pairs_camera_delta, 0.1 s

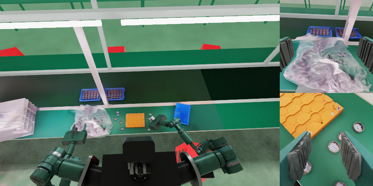R 97 260 1453, -47 4 88, 70 -60 40, 36. L -477 261 1226, -3 -57 82, 100 -7 -1, 80. Camera 1440, -1 -57 -82

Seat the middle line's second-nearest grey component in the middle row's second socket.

R: position x=+1 y=-1 z=+7 rotation rx=+0.0 ry=+0.4 rz=+0.7 grip=-1 | L: rotation rx=-0.1 ry=+0.0 rz=+0.0 grip=-1
